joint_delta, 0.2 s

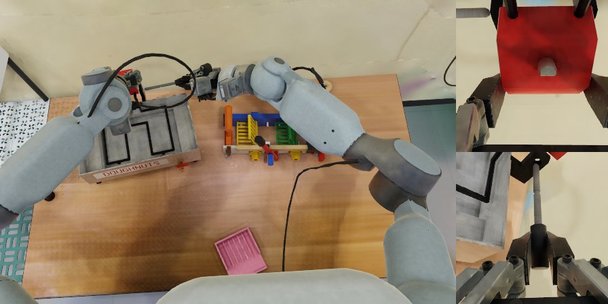R joints -4 72 -38 59 -2 11 -34, 667 129 129, 36 78 -50, 70 13 70, 16. L joints 5 -39 35 -96 73 -26 61, 664 281 177, 70 13 -70, -18 98 0, 64. Camera 101 26 965, 38 -2 -92, -6 -100 0

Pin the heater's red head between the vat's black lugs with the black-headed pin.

R500500500500500500500484 L507498505506508507492459
